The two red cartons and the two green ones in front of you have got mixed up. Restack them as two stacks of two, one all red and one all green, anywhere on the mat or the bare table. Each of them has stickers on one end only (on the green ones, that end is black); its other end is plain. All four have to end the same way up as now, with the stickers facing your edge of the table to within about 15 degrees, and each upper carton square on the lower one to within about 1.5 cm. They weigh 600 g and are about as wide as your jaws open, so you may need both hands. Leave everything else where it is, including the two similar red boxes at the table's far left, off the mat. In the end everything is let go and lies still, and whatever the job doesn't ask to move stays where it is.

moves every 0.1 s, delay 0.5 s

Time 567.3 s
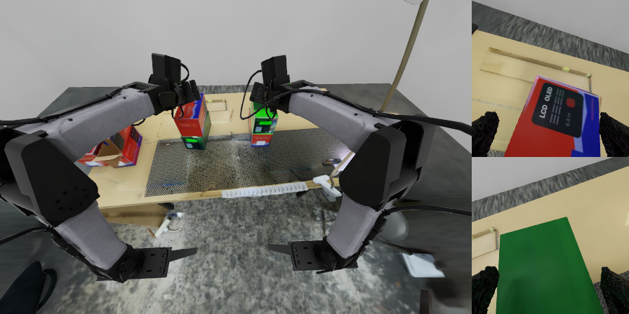C558 R533591384511555583596517477094 L445586381489552585595481524094

R502489507505503501500
R502488507505504501500
R502489507505504501500
R502489507505504501500
R502489507505504501500
R502489507505504501500
R502489507505504501500
R502489507505503501500
R501491505504502501500
R500495503
R500498502
R500498501
hold
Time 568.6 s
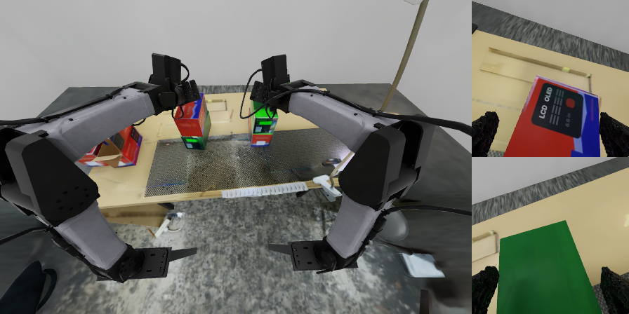C558 R534589384512553584595518475094 L445586381489552585595481524094

hold
R500507496496500501500 L503507494496499499500
R500514491492500501500 L505515489492499498500
R498523485488499503500 L508524482488499497500
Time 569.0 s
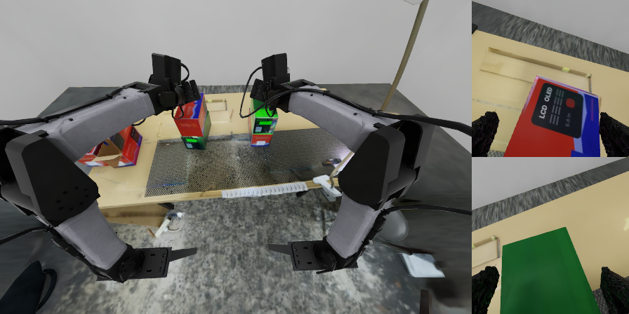C558 R534588385513551585595519474094 L445586381489552585595481524094

R497531479483498503500 L511534475483500497500
R492528481484493502500 L514531477484505499500
R486523485487488500500 L517526482486510501500
R482517489490484499500 L519520487489515502500
R480513490492481497500 L520517489491518503500
R482513490492480494500 L520517489491520506500
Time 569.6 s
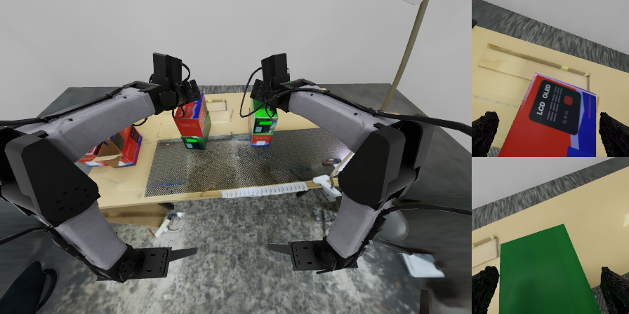C558 R534590384513554583594520472094 L447586380489554583594478526094

R482513490492480492500 L520517489491521508500
R483513490492479491500 L519516489492522510500
R483512490493479490500 L519515489493522510500
R484514488492480490500 L518517487491521510500
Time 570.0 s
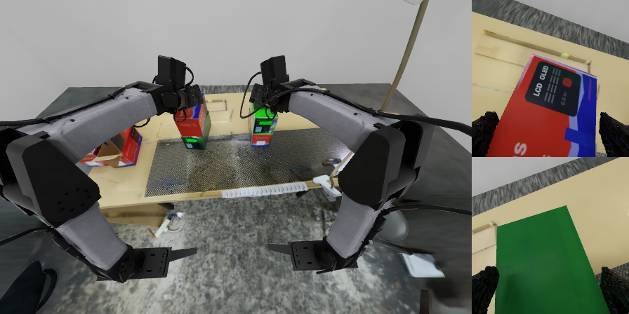C558 R533593382509559580595519475094 L449590377491559580595480525094

R486517485490481491500 L517521484489520509500
R487520482488483493500 L515524480487518507500
R488522479487485495500 L514526478486516505500
R488523478486487497500 L514527477485514503500
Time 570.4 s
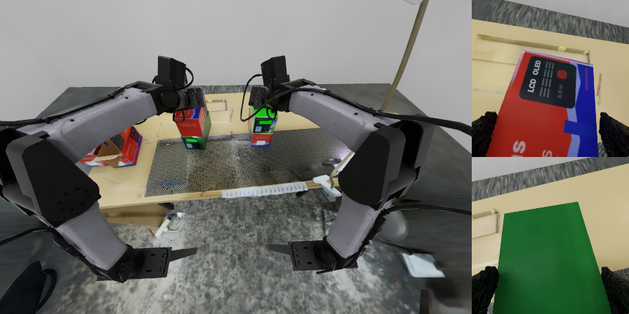C558 R531594382504561579599510487094 L450591377496561579599490514094

R488523478486488499500 L514528476484513502500
R488521479487489500500 L514526476485511501500
R490519481488491501500 L511523480487508500500
R492517483489494501500 L507521482489506499500
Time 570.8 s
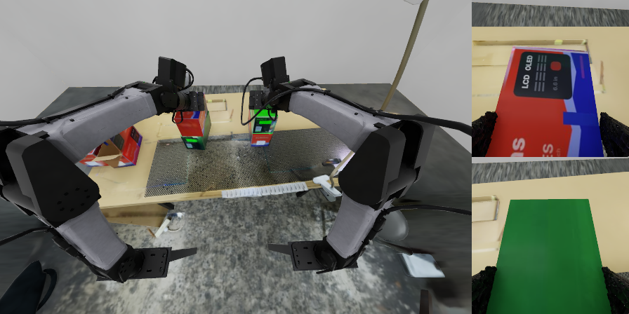C558 R530596380503563577600500497094 L451592376498564577600499504094

R494516484490496501500 L505519485490504499500
R495514485491497501500 L503518486491502499500
R495513487492497501500 L503518486491502499500
R494511488493497501500 L503518486491502499500
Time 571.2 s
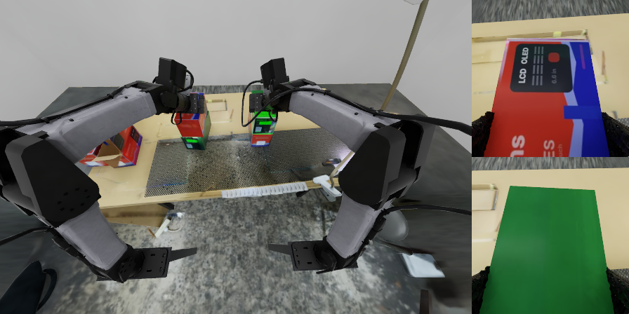C558 R530597379502566575600497500094 L451594374498567574600503500094

R494511488493497501500 L503518486491503500500
R494511489493497501500 L503518486491503500500
R494511489493497501500 L503518486491503500500
R494510489494496501500 L503518486491503500500
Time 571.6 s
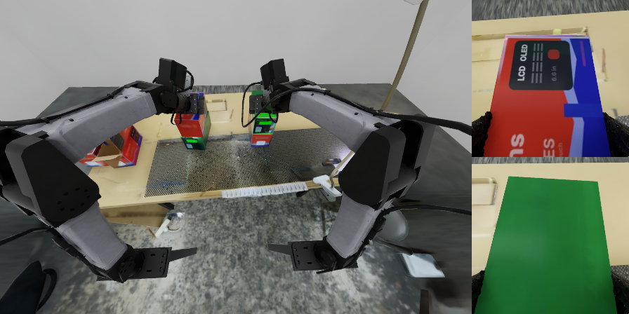C558 R530599378502568573600496501094 L451595373499568574600503500094

R494510489494496501500 L503518486491503500500
R494510489494496501500 L503518486491503500500
R494510489494496501500 L503516488492503500500
R494510489494496501500 L503513490494502499500
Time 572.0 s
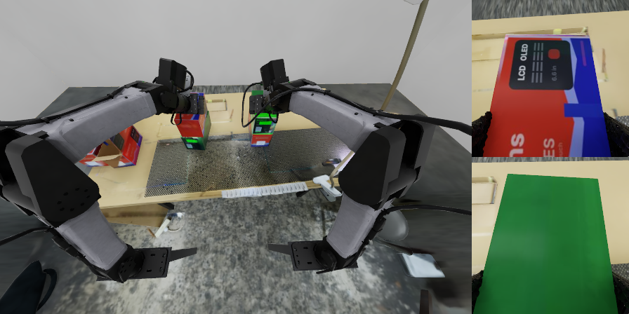C558 R530599377502569572600497501094 L451595373499568573600502500094

R494510489494496501500 L503511493495502499500
R494510489494496501500 L503509494496502499500
R494510489494496501500 L503509495496502499500
R495510490494497500500 L503508495497501499500
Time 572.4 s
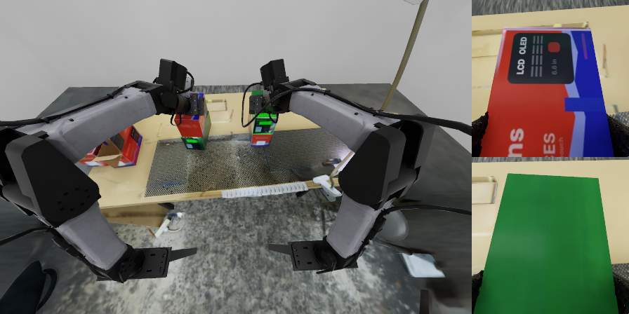C558 R530599377502569572600497501094 L451596372499570572600503499094

R495509490495497501500 L503508496497501499500
R495507492495497501500 L503507496497501499500
R495506493496498501500 L502507496497501499500
R495506493496498501500 L503507496497502499500
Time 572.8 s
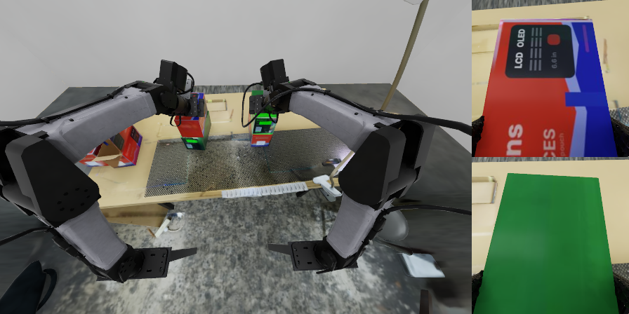C558 R530599377502569572600497501094 L451597371499571570600503499094

R495505494497498501500 L503507497
R495504495498498501500 L503506497
R495504495498498501500 L503506497
R495504496498498501500 L502506497
